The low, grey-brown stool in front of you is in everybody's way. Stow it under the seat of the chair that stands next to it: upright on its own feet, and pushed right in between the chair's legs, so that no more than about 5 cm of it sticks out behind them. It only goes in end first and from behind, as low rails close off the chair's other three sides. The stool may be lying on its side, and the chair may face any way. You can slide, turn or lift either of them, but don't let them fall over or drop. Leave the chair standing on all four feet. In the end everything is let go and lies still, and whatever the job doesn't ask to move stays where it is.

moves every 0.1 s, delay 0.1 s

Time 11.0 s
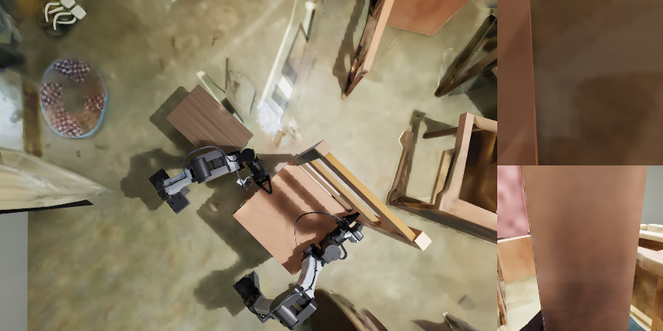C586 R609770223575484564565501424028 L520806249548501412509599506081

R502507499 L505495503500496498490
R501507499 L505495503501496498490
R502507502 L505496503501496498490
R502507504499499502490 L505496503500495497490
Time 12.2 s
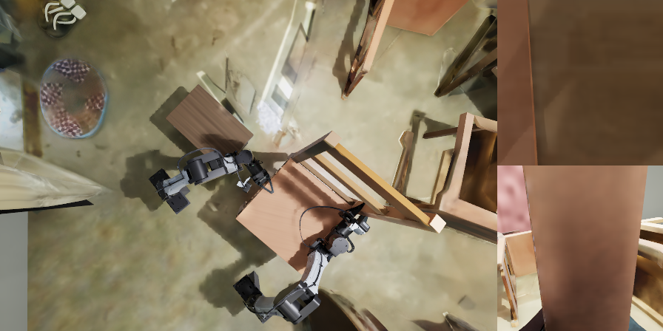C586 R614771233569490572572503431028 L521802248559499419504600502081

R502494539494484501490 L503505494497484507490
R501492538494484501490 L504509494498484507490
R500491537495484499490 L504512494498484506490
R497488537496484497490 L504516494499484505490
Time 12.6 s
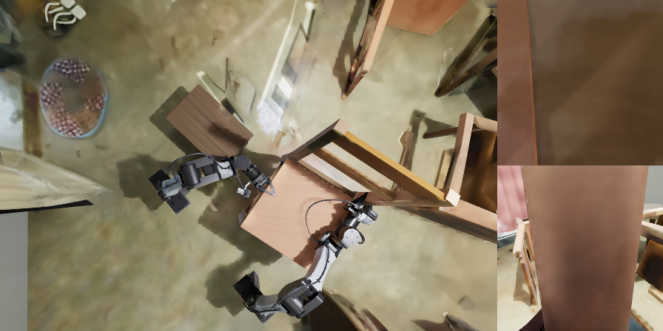C586 R618773243559499581580505441029 L522799244569500428498600498081

R495487537498483496490 L504519493500483504490
R493485537499483495490 L505520492500483504490
R490483536500482494490 L505520490501482503490
R487480535500481494490 L504519488501483503490
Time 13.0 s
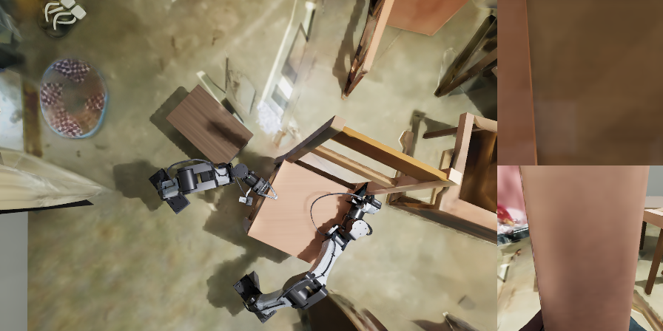C586 R620775254547501588588506453029 L524799240580502440495600497081

R483477533500481494490 L503517485501483502490
R480474532501480493490 L502516482501484502490
R476472530502480493490 L501515480501484502490
R473471528503480492490 L500515478501485502490
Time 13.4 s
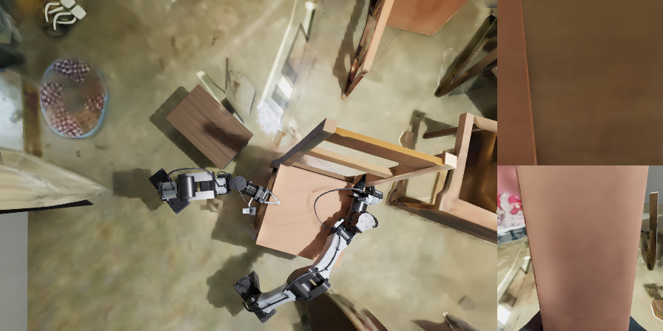C586 R619777262532503595594508468029 L527801234590503457495600497080

R468470526503479492490 L499514477502486501490
R464469525503479492490 L497514474502487501490
R460468524503478492490 L496513473502487501490
R458468522503478492490 L496513472502488501490
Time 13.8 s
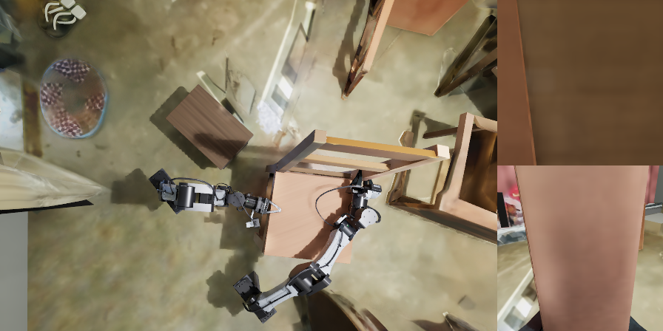C586 R613778268514502599599509486029 L528801224598504478495600498081

R456468520504479492490 L496513472502488501490
R456469517504479493490 L498513471502489501490
R456470514504479493490 L500512470502489501490
R457469511504480492490 L503511469502490501490
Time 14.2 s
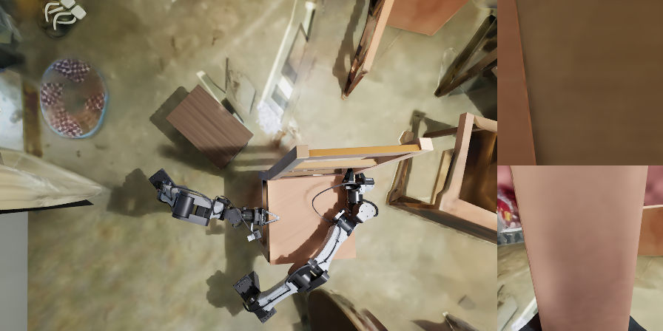C586 R604778274497501600599510503029 L525802217600506494494600500080

R458468508505481492490 L505509468501490500490
R457468508505481492490 L506509468501490499490
R454469508506481492490 L507509469500490498490
R454470507506481491490 L508510469500490498490
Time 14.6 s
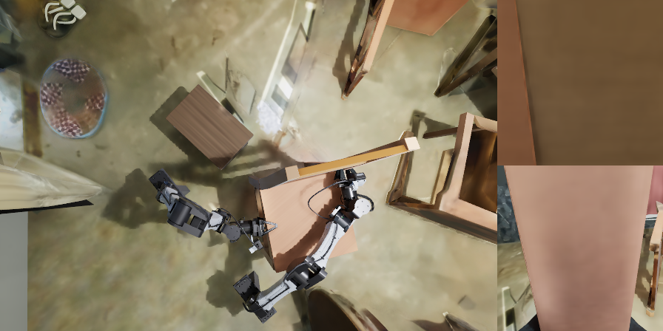C586 R592776277480500598597511519029 L524802210599507511492600503080

R453474505505481492490 L509510469499490498490
R452477504505481493490 L509510470498490498490
R450479504505481493490 L509511471499490498490
R448481504505480494490 L509511473499490497490
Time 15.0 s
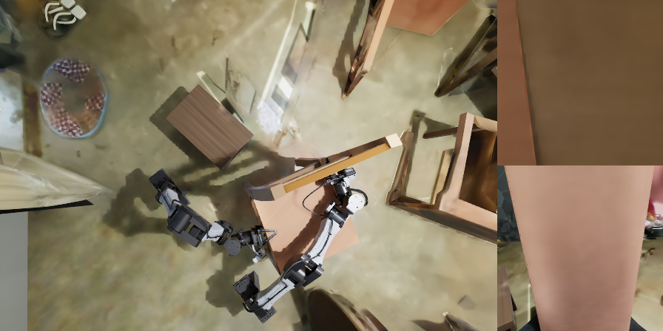C586 R580774280465497594593510535029 L524801203596507528492600504080

R446483504504480494490 L509510474498489497490
R448485503503481494490 L510510475498490497490
R459487501503485495490 L511509479497495497490
R464488499503486495490 L511510480497497498490
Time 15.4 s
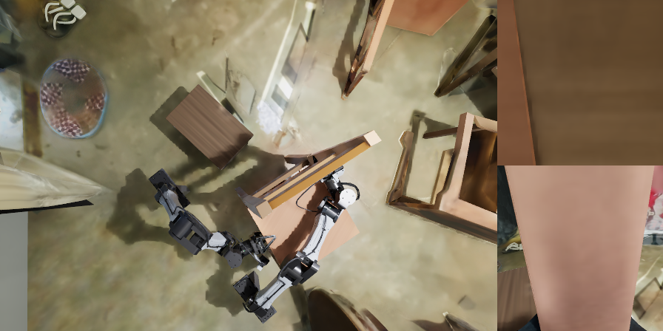C586 R566772284450495587586509550029 L523801199589505544492600505081

R468490498503487496490 L513510481497499498490
R470491497503488495490 L514510480497499497490
R475493496502489495490 L514512482497502497490
R475495496501489496490 L514513482497503498490
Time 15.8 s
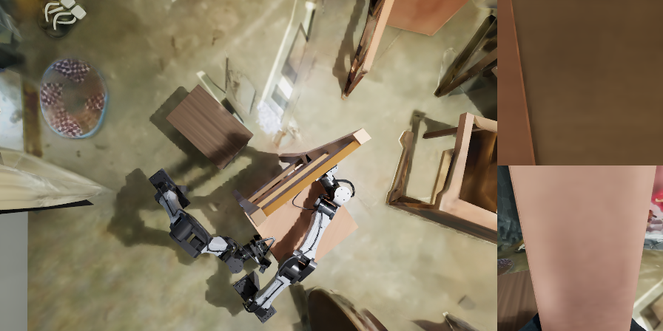C586 R561770284446494584584508554028 L523801198586504551492600505080

R476495496502490496490 L515512482497503498490
R477495495501490496490 L516512482497503498490
R478496495501490496490 L515513482497504498490
R480497495501490496490 L515514483497505497490
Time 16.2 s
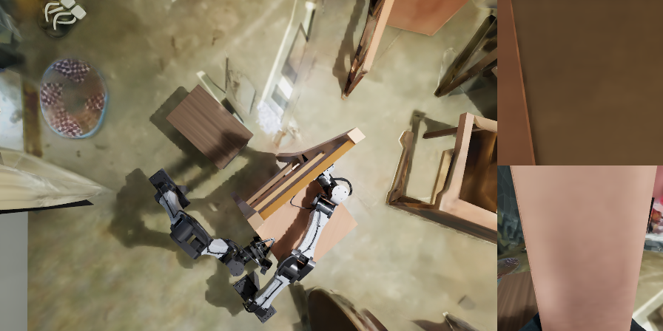C586 R558770285443494582582508557028 L523800197584504554492600505081

R479497495501490496490 L515514483497504498490
R478498495501490496490 L515514483497504498490
R479498495501490496490 L515514483496505498490
R482499495501491496490 L515514484497505498490
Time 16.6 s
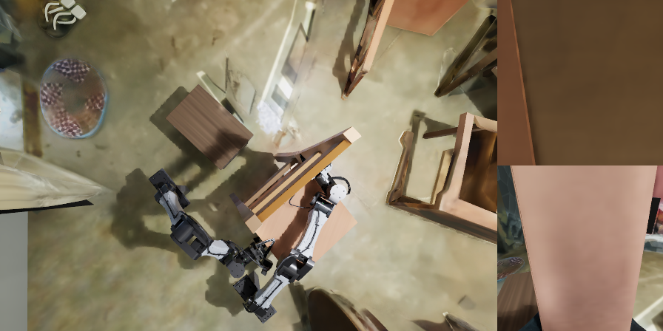C586 R555769285441494580580507560028 L522800197583503556492600505080

R485499494501492496490 L516514484497506498490
R487499494501492496490 L516515484497507498490
R487499494501493496490 L516515484497507498490
R488499494501493496490 L516515484497507498490
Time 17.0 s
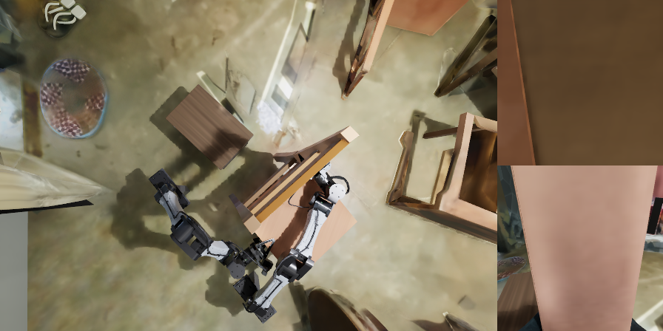C586 R555769285440494580580507560028 L522800197582503557493600505080

R489499494501493497490 L516515484497507498490
R490497493502493497490 L516515485497507498490
R491496493502494497490 L516514485498508498490
R491497493502494498490 L517514485498508498490
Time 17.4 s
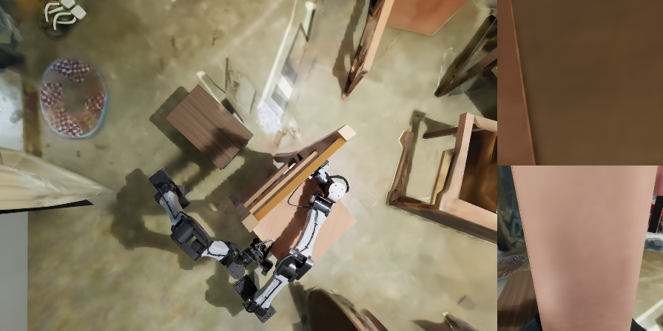C586 R554770286440495580579507560028 L522800196582503557493600505080

R492497493501494498490 L517514485498508498490
R492497494501495498490 L517514485498508499490
R493497494501495498490 L517514485498508499490
R494497495501496499490 L517513485497508498490
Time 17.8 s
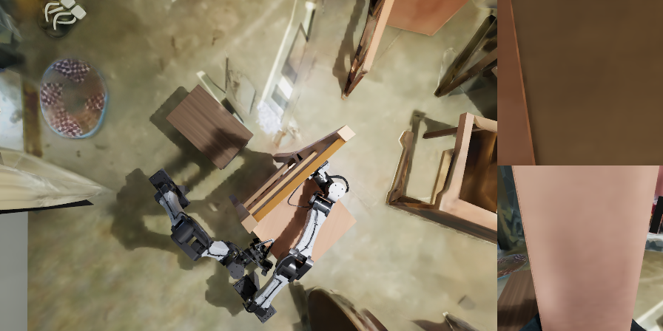C586 R553770285439495579579506562028 L522800196582503557493600505080

R495497496501496499490 L518513486497508498490
R495497496501496499490 L518513486497508498490
R495497496501497499490 L518513486497508498490
R496497497501497499490 L518513485497508498490
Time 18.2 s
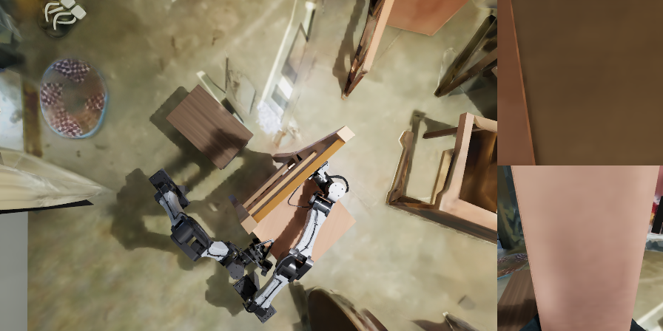C586 R553770285438495578578506563028 L521800196582503557493600505080

R497497497 L519513485497508498490
R498497498 L519513486497508498490
R498497499 L520513487497509498490
R499497499 L519513487497509498490
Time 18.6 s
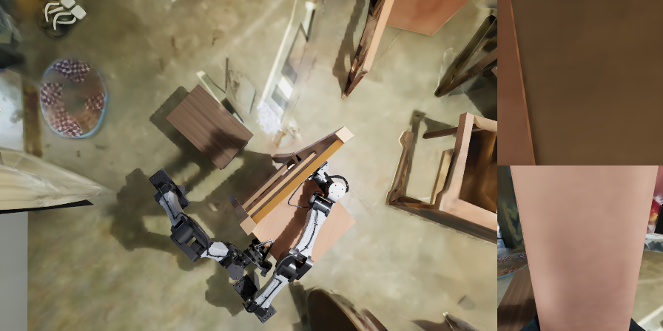C586 R552770285437495577577506564028 L521800195582503558493600505080

R498497499 L519513487497509498490
R498500499500499498490 L521515487497508497490
R497502499500499497490 L523517486497508496490
R497506500500498495490 L526522486497507494490
R496510501499498494490 L528526487497507493490
R497513502500498493490 L529529488497507492490
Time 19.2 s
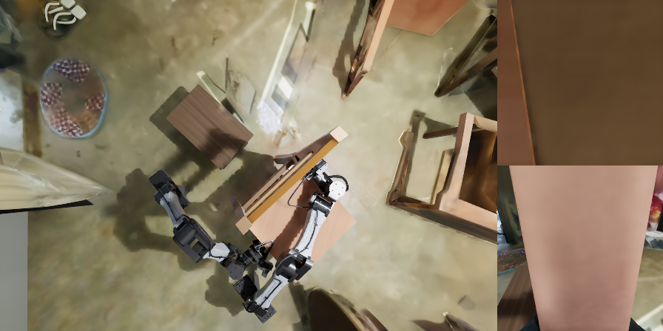C586 R551772284435499576576504565028 L523802194581501559497600503080

R500513502500499494490 L529530489498508493490
R503509502501500495490 L527527491499509494490
R506508503502501496490 L526528493499510495490
R508508503502501496490 L525529494500510495490
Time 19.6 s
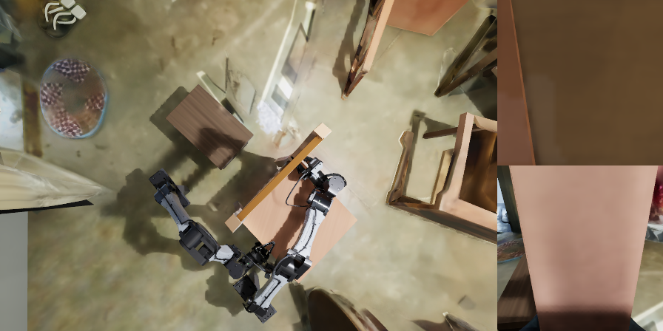C586 R548775284432503573573503568028 L524804192578499562500600501080

R509510503502502496490 L525531495500511495490
R509512504502502496490 L525533496500511495490
R509513504502502497490 L525535496500511495490
R510515505502502497490 L524537496500512495490
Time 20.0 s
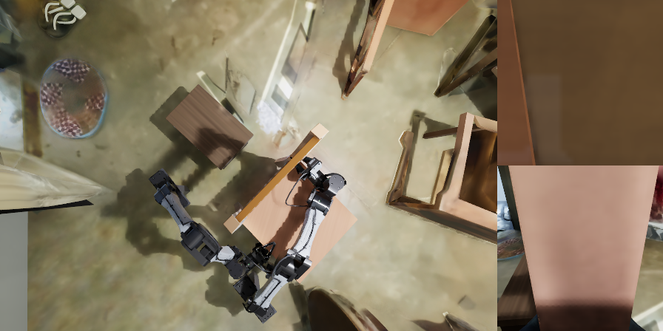C586 R547776284431504572572502569028 L525805192578499563501600501080

R511516505502503497490 L524537497500512494490
R511516506502503497490 L523535497499512494490
R511514506502504497490 L523532497498513493490
R512512506502504497490 L523529497498513492490
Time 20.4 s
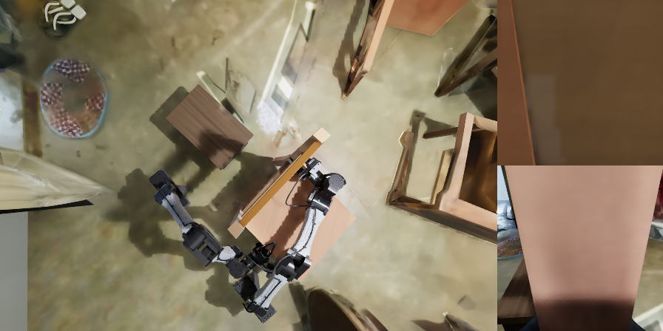C586 R547777284430504571572503570028 L525808192577499564498600503080

R512512506502504497490 L523527496497513492490
R512512506502504497490 L523527496497513492490
R510511506502504497490 L523527496497513492490
R508508506502504497490 L522524496497514492490
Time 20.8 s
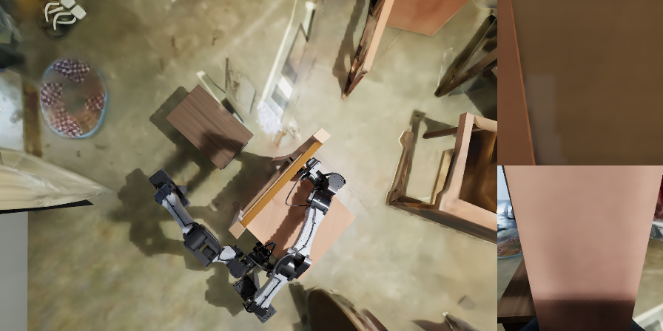C586 R547780284430504571571503570028 L525810192577499564498600503080

R507501505502504497490 L521517494497514492490
R506493503503503497490 L519509493498514492490
R506492503503503497490 L519508493498514492490
R505492503503503497490 L519508493497513492490
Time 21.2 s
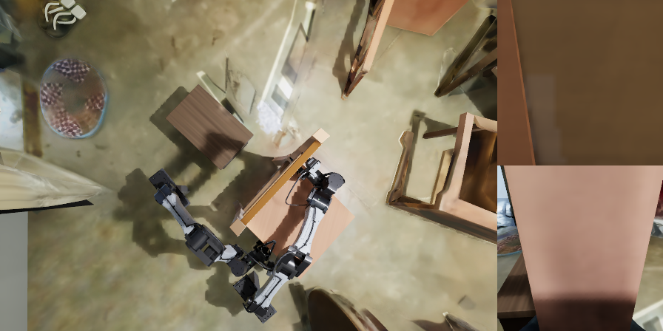C586 R548782284431504572572502569028 L526813193577499564499600503081

R504492503502503498490 L518507493497513492490
R503493503502503498490 L518507493497513492490
R503493503502503498490 L517507493497513492490
R503493503502503498490 L517507493497513492490
R503493503502503498490 L517507493497513492490
R503493503502503498490 L517507493497513492490
R503493506502504498490 L514507497497513493490
R502494508502504498490 L511508501497513493490
R502496511502505499490 L508510504497513493490
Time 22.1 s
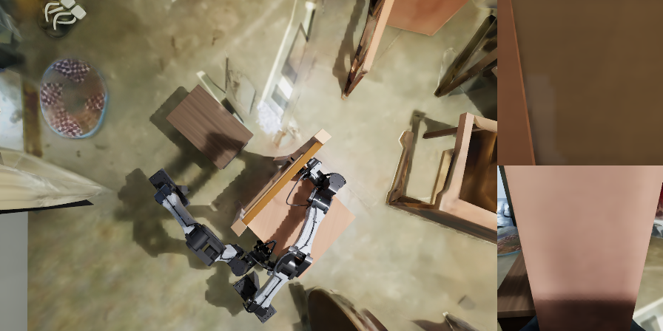C586 R549782284431504572573502569028 L526813193577499563499600503080

R501498513502505500490 L505511507497513494490
R499501513502505501490 L503514507497513496490
R498505513502505503490 L503516507497513497490
R496510511501504504490 L504519505498512499490
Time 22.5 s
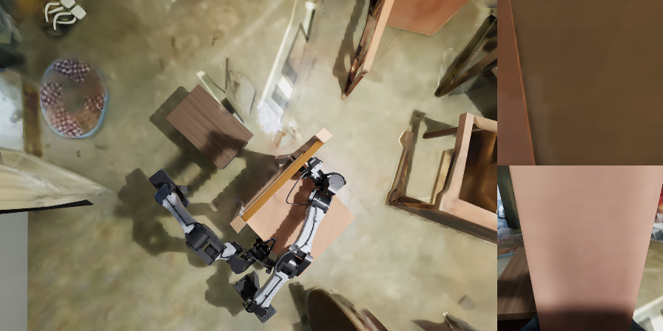C586 R550782286433501574574500567028 L525813196578499562499600503081

R495513510499503505490 L505521502498511500490
R494515508498503505490 L506522501498511501490
R494518508498503505490 L505525500499511502490
R494521507497503506490 L505528500499511502490
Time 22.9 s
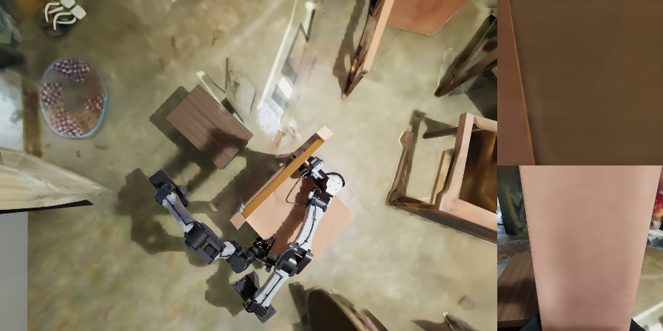C586 R551782287433497575575500567028 L525813196578500562499600502081

R494524507497503506490 L505531500499512503490
R494527506496503506490 L505533499500512504490
R494527506495503506490 L504533499500512504490
R494527506495503505490 L504533499500512504490
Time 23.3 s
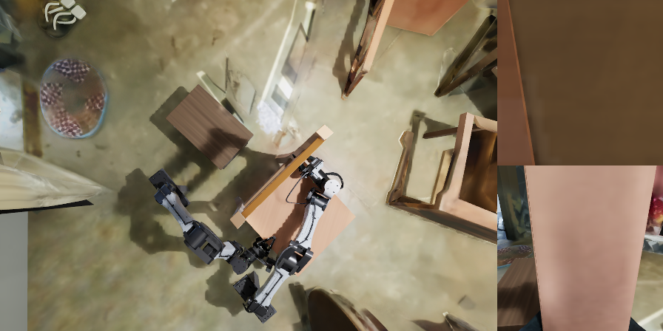C586 R551782287433494574574500567028 L525813196578500563498600502081

R495527506494503504490 L504533500500512504490
R494527506494503504490 L504533500501513503490
R495527506494503504490 L504533499501513503490
R495527506494503504490 L504533499501513504490
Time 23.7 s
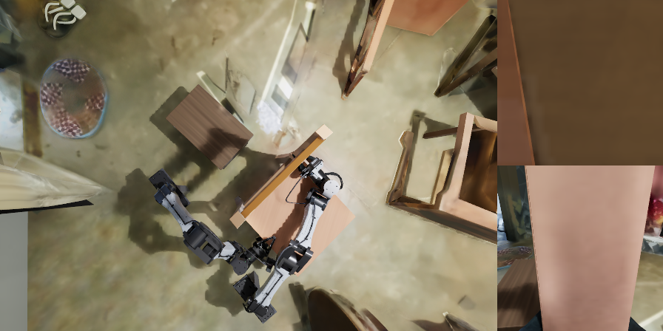C586 R551782287433494574574500567028 L525813197578501563498600501081

R495526506494503504490 L505533499501513504490
R495526506494503504490 L505533499501513503490
R495526506494503504490 L505533499501513503490
R496531506493503505490 L503537498503513506490
R496535505492504506490 L500541498506512508490
R497540505490504506490 L498545498508512510490
R498544505489504507490 L496549498510512512490
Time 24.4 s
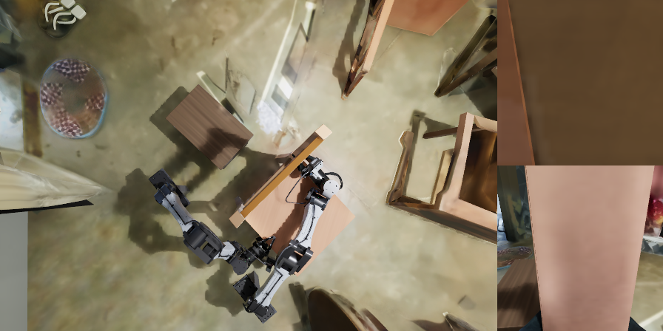C586 R550782287433494574574500567028 L525813197577501563498600501081

R498546505489504507508 L495551498511512513508
R499548505488504508500 L494552498512512514500
R499548505488504508514 L494552498512512514514
R500547504488504508500 L495551498512513514500
